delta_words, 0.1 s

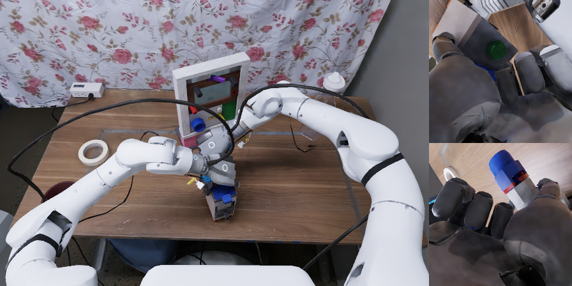R -2 815 522, -13 94 31, 95 3 30, 49, tips -44 -138 235, -40 -198 236, -13 -144 135, 8 -147 132, 29 -154 129. L 29 804 412, -11 94 32, 95 0 32, 73, tips -69 125 226, -71 213 225, -25 147 126, -5 153 128, 13 161 121. Camera 968, 1 81 59, 100 -2 0

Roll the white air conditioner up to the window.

R right 2 up 13 near 1 tipaway 0 open 3m500500500 L right 0 tipaway 0 close 44t500500500
